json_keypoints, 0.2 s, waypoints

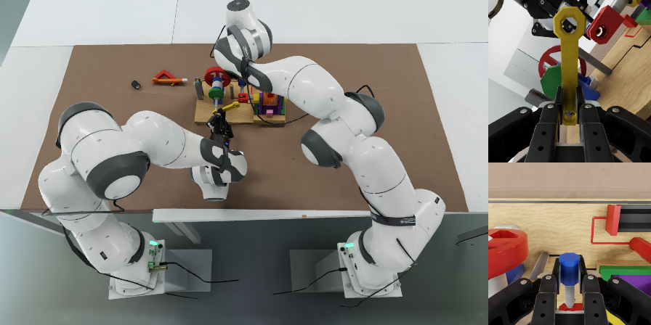R 614 30 96, 0 0 -100, -3 -100 0, 22. L 474 109 89, 100 -3 0, -1 -56 -83, 16. Camera -179 1 1049, 42 2 -91, 0 -100 -2
{"right": {"points": [614.1, 29.6, 216.0, 614.8, 51.0, 96.1, 613.7, 8.7, 96.0]}, "left": {"points": [353.9, 112.0, 88.6, 473.6, 98.8, 74.2, 474.0, 118.8, 103.8]}}

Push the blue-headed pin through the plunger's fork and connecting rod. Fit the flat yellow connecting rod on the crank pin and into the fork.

{"right": {"points": [614.3, 29.7, 216.1, 614.8, 40.2, 96.1, 614.3, 19.9, 96.1]}, "left": {"points": [360.8, 113.7, 88.5, 480.6, 105.0, 79.8, 481.0, 116.4, 96.8]}}
